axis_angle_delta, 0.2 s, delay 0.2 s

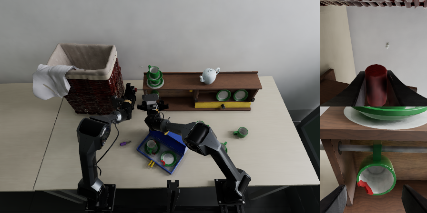R 468 44 126, 91 -3 -42, -3 -100 0, 64. L 527 162 150, 95 -9 -31, 31 -2 95, 23. Camera -158 4 998, 55 0 -83, -3 -100 -3

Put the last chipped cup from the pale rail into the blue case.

right position: 0.4 -0.1 0.7; rotation: 0.16 -0.72 -0.67 1.3; gripper: 6.5
left position: 0.0 1.2 0.0; rotation: 0.23 0.00 0.97 1.7; gripper: 1.2
